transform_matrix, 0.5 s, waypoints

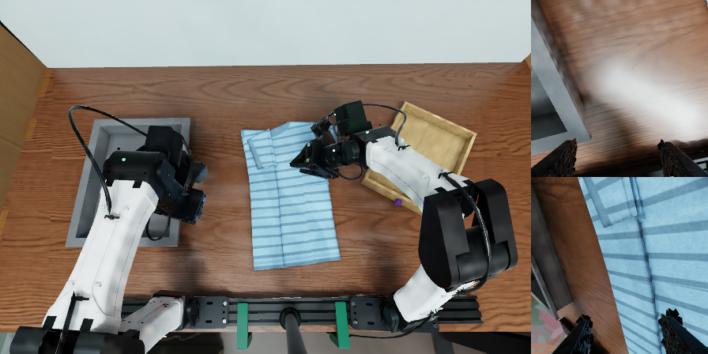R 352 -30 97, 4 71 -70, -11 -69 -71, 35. L 220 227 161, -1 -4 -100, -29 -96 4, 44. Camera 64 35 799, 35 3 -94, 1 -100 -3
right matrix: 0.993 -0.113 0.045 0.352 -0.111 -0.693 0.713 -0.030 -0.049 -0.713 -0.700 0.097; gripper: 0.035
left matrix: 0.957 -0.288 -0.009 0.220 -0.289 -0.957 -0.038 0.227 0.003 0.039 -0.999 0.161; gripper: 0.044

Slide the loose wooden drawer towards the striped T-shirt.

right matrix: 0.911 -0.367 0.186 0.410 -0.403 -0.888 0.222 -0.204 0.084 -0.278 -0.957 0.118; gripper: 0.041
left matrix: 0.997 -0.061 0.043 0.305 -0.057 -0.993 -0.103 0.042 0.049 0.100 -0.994 0.128; gripper: 0.045
